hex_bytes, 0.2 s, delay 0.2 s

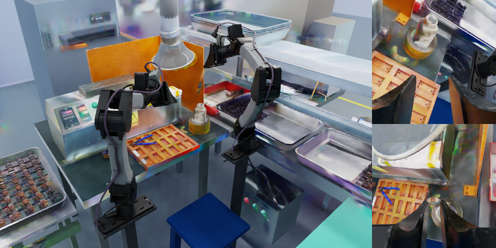R 101 487 1343, -76 41 51, 64 31 70, 15. L -69 585 1158, 60 25 76, 78 -38 -49, 44. Camera 828, 0 52 85, 100 0 0

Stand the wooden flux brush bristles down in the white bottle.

8037FB7FD800800800FFF77A86F89C7E680392E7F1
